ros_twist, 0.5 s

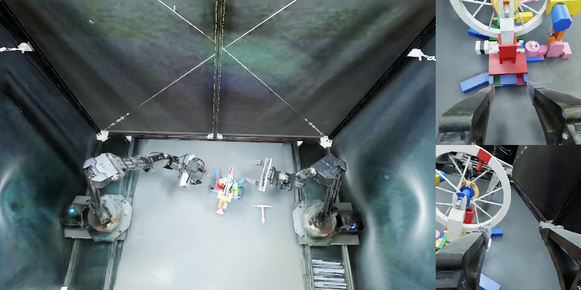R 215 -142 122, 23 97 0, 92 -22 32, 56. L 183 39 73, -20 -83 -52, -97 24 -1, 39. Camera -202 5 1269, 43 -2 -90, 2 -100 3

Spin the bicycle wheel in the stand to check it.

finished: true
